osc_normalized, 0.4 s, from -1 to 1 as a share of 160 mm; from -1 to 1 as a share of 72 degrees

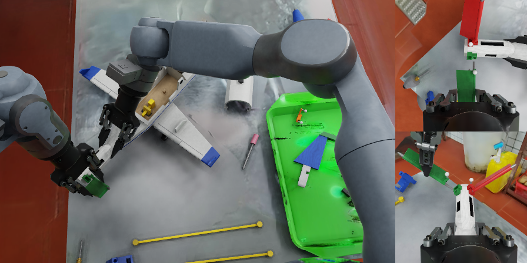R 490 123 75, -36 61 -71, 86 50 0, 36. L 388 162 144, -23 -11 -97, 53 -85 -3, 34. Camera 113 41 900, 38 -16 -91, -38 -92 0

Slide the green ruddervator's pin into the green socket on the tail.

[0.000, 0.000, 0.000, 0.000, 0.000, 0.000, 0.51, 0.031, 0.020, -0.038, -0.006, -0.001, -0.007, 1.00]
